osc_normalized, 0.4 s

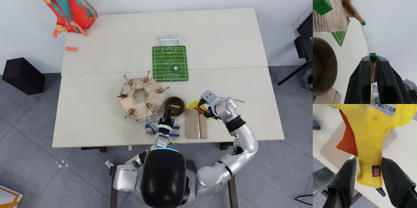R 300 -181 111, 9 29 -95, 70 -70 -14, 29. L 303 -5 149, 98 -17 -6, 2 -25 97, 6. Camera 26 35 998, 32 2 -95, 6 -100 0

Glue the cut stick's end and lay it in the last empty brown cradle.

[0.006, -0.004, 0.005, -0.005, 0.006, -0.003, 0.67, 0.000, 0.000, 0.000, 0.000, 0.000, 0.000, 1.00]
